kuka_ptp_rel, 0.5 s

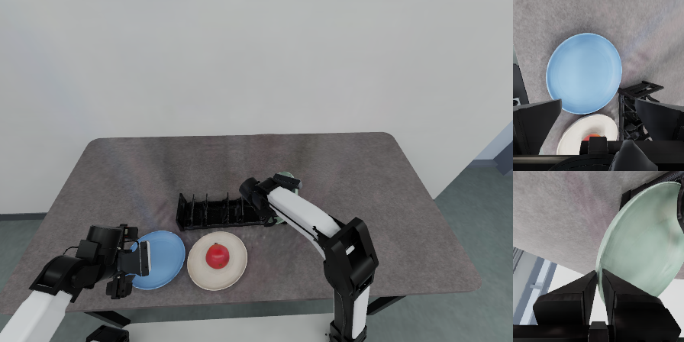R joints 35 109 88 -67 45 71, 365 -192 147, 42 -57 -70, 65 73 -20, 7. L joints -14 49 50 -63 -7 80, 206 270 168, 48 -1 -88, 88 -4 48, 92. Camera -71 -45 834, 65 -4 -75, -4 -100 1

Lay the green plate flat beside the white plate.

R: PTP_REL {A1 -0.91, A2 -2.07, A3 3.42, A4 -4.64, A5 -0.37, A6 -1.09}
R: GRIP(0.0)
L: GRIP(92.3)
